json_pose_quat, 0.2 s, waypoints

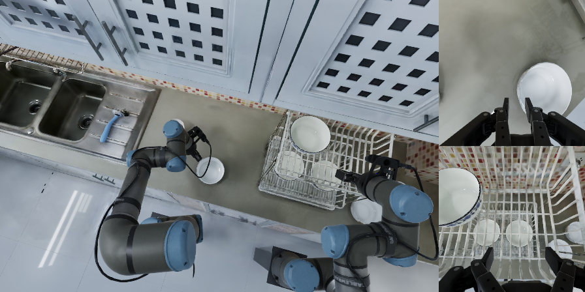R 374 -364 428, 47 0 -88, 1 -100 0, 87. L 391 235 101, 1 -28 -96, -59 -78 22, 32. Camera 62 36 1261, 33 9 -94, 26 -97 0
{"right": {"position": [0.374, -0.364, 0.428], "rotation": [0.000, -0.971, -0.007, -0.241], "gripper": 0.087}, "left": {"position": [0.391, 0.235, 0.101], "rotation": [0.130, 0.943, -0.303, 0.050], "gripper": 0.032}}

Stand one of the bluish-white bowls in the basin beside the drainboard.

{"left": {"position": [0.387, 0.226, 0.099], "rotation": [0.133, 0.940, -0.310, 0.049]}}
